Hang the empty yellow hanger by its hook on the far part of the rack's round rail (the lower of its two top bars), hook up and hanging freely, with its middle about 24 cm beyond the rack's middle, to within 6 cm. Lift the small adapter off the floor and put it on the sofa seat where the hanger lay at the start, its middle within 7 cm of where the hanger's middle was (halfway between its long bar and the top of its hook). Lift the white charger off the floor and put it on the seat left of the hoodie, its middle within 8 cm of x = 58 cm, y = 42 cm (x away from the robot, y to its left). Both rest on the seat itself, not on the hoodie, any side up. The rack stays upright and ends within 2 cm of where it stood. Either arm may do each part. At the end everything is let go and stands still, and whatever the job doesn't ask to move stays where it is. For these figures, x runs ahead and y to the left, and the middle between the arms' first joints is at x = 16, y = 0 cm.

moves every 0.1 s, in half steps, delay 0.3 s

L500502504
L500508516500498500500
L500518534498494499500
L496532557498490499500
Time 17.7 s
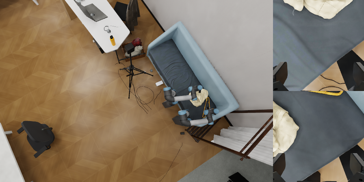C580 R797999264500600502483502402085 L743999352502600500480501402085

L490548584497486501500
L480562610497482501500
L466578637496478500500
L446592660496474498500
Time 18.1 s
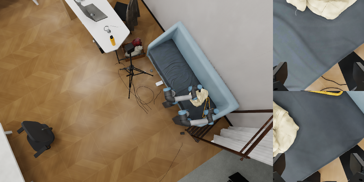C580 R797999264500600502483502402085 L743999356503600500482501402085

L423604677495470497500
L395616691495468497500
L363626699496466495500
L383602650496474498500
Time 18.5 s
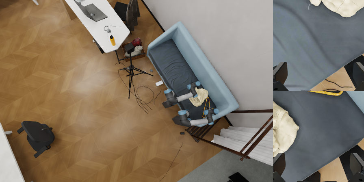C580 R797999264500600502483502402085 L740999371503600499491500400085

L357608648497472496500
L328616643497470496500
L356594608497476496500
L323606610498474495500
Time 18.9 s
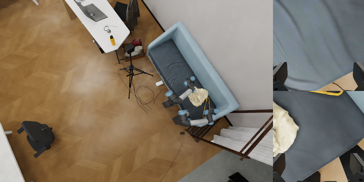C580 R797999264500600502483502402085 L727999393505600499504498400085

L291616602498470495500
L328594577498476495500
L294606567500474496500
L271614552500472496500
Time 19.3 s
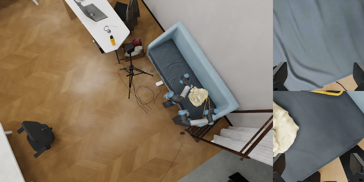C580 R797999264500600502483502402085 L709999409507600499515498401085

L312592534500478496500
L288602520500474496500
L273606498501474494500
L317586493502478496500
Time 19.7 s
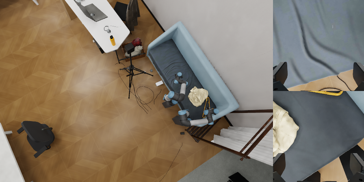C580 R797999264500600502483502402085 L685999419510600500525498403085

L303592476502476496500
L299592458502476496500
L292596443503474495500
L295596428505476496500
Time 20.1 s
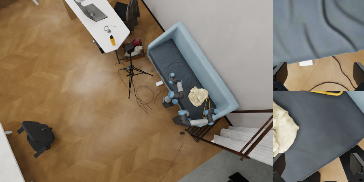C580 R797999264500600502483502402085 L660999421512599502535498406085

L312588422505476496500
L340578421504480497500
L375562429501484498500
L410546444501488498500
